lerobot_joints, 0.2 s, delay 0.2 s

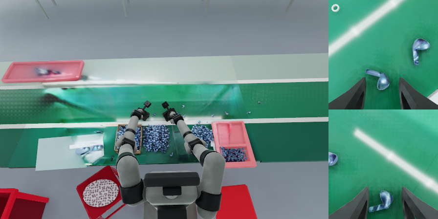R joints -25 -9 -17 -46 -6 23 -18, 625 11 17, 58 42 -70, 59 -81 1, 38. L joints -33 9 -19 -49 -5 35 -37, 614 162 18, 39 -31 -87, -63 -78 -1, 37. Camera -118 13 1260, 53 0 -85, -3 -100 -2
{"right_j1.pos": -25.3, "right_j2.pos": -9.5, "right_j3.pos": -17.3, "right_j4.pos": -45.9, "right_j5.pos": -6.3, "right_j6.pos": 23.5, "right_j7.pos": -18.4, "right_grip.pos": 42, "left_j1.pos": -33.2, "left_j2.pos": 8.9, "left_j3.pos": -19.4, "left_j4.pos": -48.7, "left_j5.pos": -5.3, "left_j6.pos": 35.0, "left_j7.pos": -36.6, "left_grip.pos": 41}

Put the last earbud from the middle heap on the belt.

{"right_j1.pos": -25.0, "right_j2.pos": -8.7, "right_j3.pos": -18.5, "right_j4.pos": -47.3, "right_j5.pos": -5.3, "right_j6.pos": 23.9, "right_j7.pos": -17.9, "right_grip.pos": 43, "left_j1.pos": -33.2, "left_j2.pos": 9.4, "left_j3.pos": -19.8, "left_j4.pos": -49.5, "left_j5.pos": -4.8, "left_j6.pos": 35.9, "left_j7.pos": -36.4, "left_grip.pos": 42}
